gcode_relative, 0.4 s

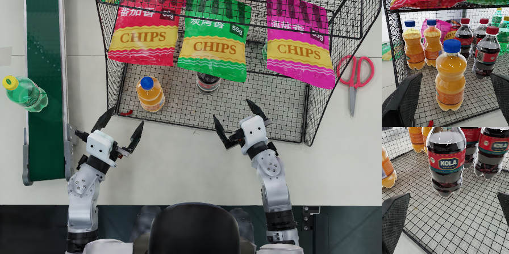R 328 -83 92, 85 47 -23, 48 -88 -3, 84. L 288 153 162, 89 -44 -7, -44 -90 1, 67. Camera 79 7 995, 22 1 -97, 3 -100 0

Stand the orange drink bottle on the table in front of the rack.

T1 G91 G1 X5.4 Y7.5 Z-1.2
T2 G91 G1 X0.0 Y0.0 Z0.2 A0.0 B0.0 C0.0 S65.8
